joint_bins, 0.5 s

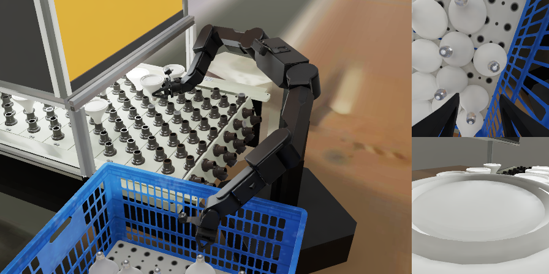R joints -49 71 87 -112 -93 -46 -34, 458 -401 127, 99 -12 -11, -12 -99 1, 65. L joints 74 -51 -110 44 86 -31 -41, 521 483 -16, 21 -8 -98, -47 -88 -3, 49. Camera 880 1477 1156, -29 -77 -56, -94 35 0

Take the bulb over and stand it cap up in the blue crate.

137 151 129 87 124 112 113 158 143 108 138 152 151 179 107 129
